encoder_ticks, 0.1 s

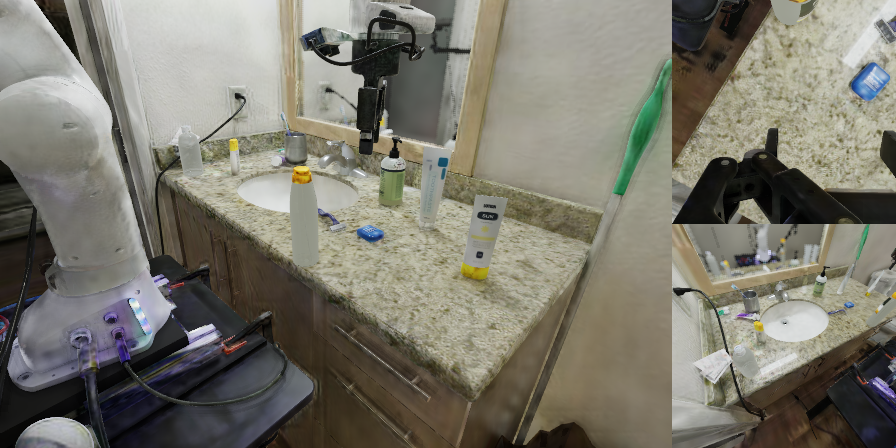R joints -18 -19 -11 -138 -2 119 31, 387 -206 236, 0 3 -100, 86 51 1, 76. Camera -85 -583 379, 65 62 -44, 70 -72 2
1848,1829,1928,480,2023,3402,2400,76

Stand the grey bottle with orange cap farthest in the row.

1850,1640,1989,324,2007,3377,2486,76
